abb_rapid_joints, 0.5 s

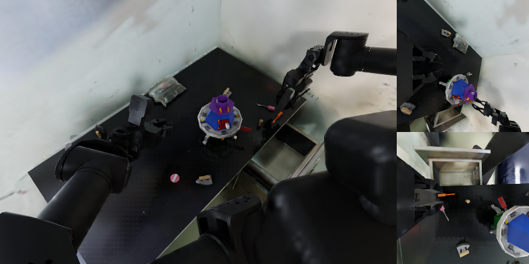R joints 69 -136 -63 -92 -29 9 70, 485 -157 72, -10 23 -97, 87 50 3, 28. L joints -29 123 -46 -128 90 3 -22, 415 336 165, 62 -53 -58, -64 -76 1, 17. Camera -29 326 767, 54 -12 -83, -21 -98 1
T_ROB_R: MoveAbsJ [69.0,-136.3,-63.2,-92.4,-28.8,8.7,70.2], vmax, fine, tool0;
T_ROB_R: g_MoveTo 28.2;
T_ROB_L: MoveAbsJ [-29.3,122.9,-45.9,-128.3,90.1,2.6,-21.5], vmax, fine, tool0;
T_ROB_L: g_MoveTo 16.7;

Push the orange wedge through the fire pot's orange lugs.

T_ROB_R: MoveAbsJ [71.6,-137.4,-62.4,-87.0,-26.9,1.9,71.7], vmax, fine, tool0;
T_ROB_R: g_MoveTo 27.3;
T_ROB_L: g_MoveTo 18.2;
